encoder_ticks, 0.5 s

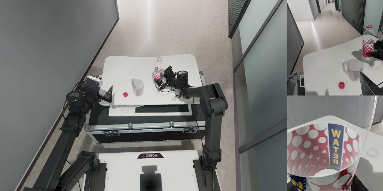R joints 13 120 67 35 -33 -7, 515 -83 92, 63 72 -28, 73 -68 -8, 62. L joints -9 47 44 -5 14 9, 319 211 296, 90 -39 -17, -41 -91 -11, 88. Camera -161 13 904, 55 1 -83, -3 -100 -3
2194,3413,2810,2445,1668,1968,62,1943,2581,2547,1986,2210,2156,88

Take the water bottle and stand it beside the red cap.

2181,3373,2869,2391,1577,1942,56,1906,2753,2717,1937,2288,2177,88
